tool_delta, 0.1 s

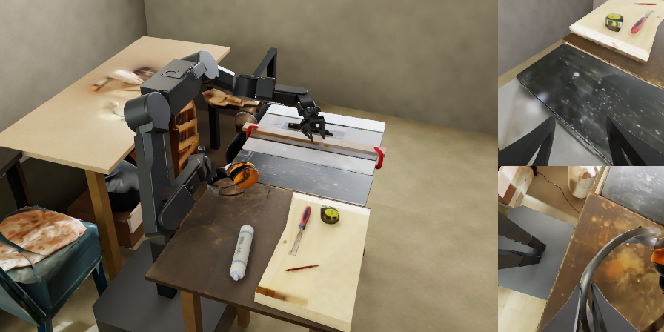R -164 1171 1613, 16 85 51, 98 -18 0, 10. L 302 1129 1869, 27 51 -82, -95 1 -31, 53. Camera 1262, 0 56 83, 100 0 0

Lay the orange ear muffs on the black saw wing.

R545540536500502496490 L488488485504499497501
